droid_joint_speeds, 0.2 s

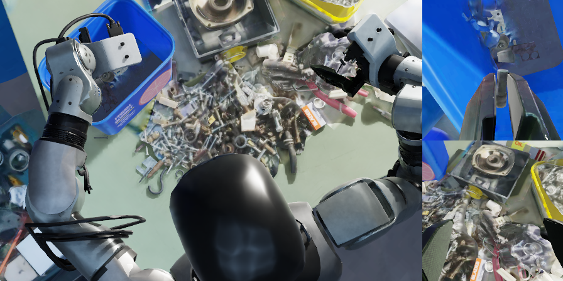R joints -9 -45 -48 -39 7 82 76, 241 -274 203, 74 33 -59, 37 -93 -5, 82. L joints -102 41 -81 32 -12 30 -68, 399 95 154, 25 -13 -96, -96 11 -26, 10. Camera 38 43 1016, 18 -9 -98, -42 -91 0

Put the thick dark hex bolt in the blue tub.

[0.00, 0.00, 0.00, 0.00, 0.00, 0.00, 0.00, 0.00, 0.24, -0.12, 0.06, 0.05, -0.03, 0.25, 0.34, 1.00]
